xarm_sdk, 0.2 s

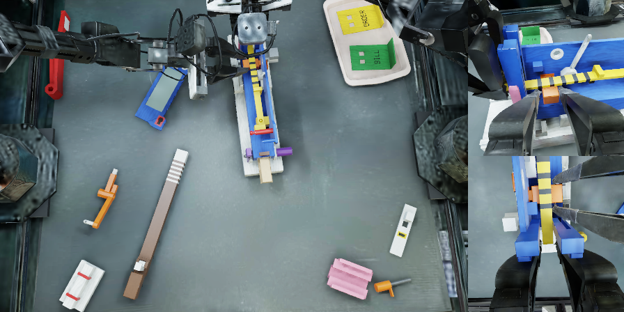R 240 -34 105, -22 -2 -98, -4 100 -1, 11. L 184 -20 94, 2 -97 -26, -100 -1 -5, 17. Camera -199 8 874, 24 0 -97, -4 -100 -1
right.set_servo_cartesian([240.0, -34.2, 104.7, -179.4, -12.7, -178.1])
right.set_gripper_position(162)
left.set_servo_cartesian([184.0, -20.5, 94.1, -169.8, -74.9, -99.5])
left.set_gripper_position(240)

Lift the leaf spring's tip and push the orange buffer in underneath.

right.set_servo_cartesian([232.5, -25.6, 104.9, -180.9, -12.7, -177.2])
right.set_gripper_position(0)
left.set_servo_cartesian([183.8, -24.4, 93.1, -172.3, -75.2, -95.8])
left.set_gripper_position(0)
